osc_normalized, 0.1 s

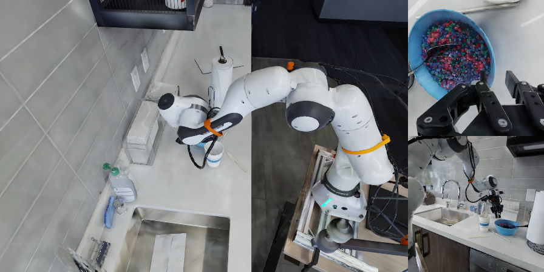R 655 65 260, -6 -36 -93, 15 92 -37, 32. Camera 245 708 1157, 31 -58 -76, -88 -47 0

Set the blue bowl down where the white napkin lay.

[-0.004, -0.011, -0.027, 0.000, 0.000, 0.000, 0.28]
